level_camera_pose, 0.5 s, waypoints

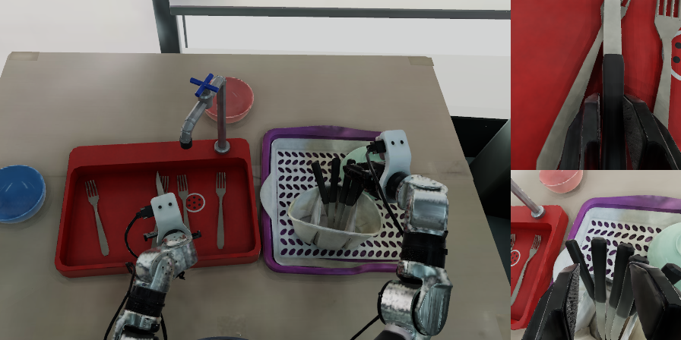R 226 685 433, -41 59 69, 91 27 32, 37. L -135 866 392, -25 72 65, 93 0 36, 16. Camera 885, 5 85 53, 100 -6 0
R557671358459559569591527532037 L466717348475572565593500536016

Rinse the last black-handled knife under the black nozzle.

R555667350456551574588511545038 L466709347495573568592477531000
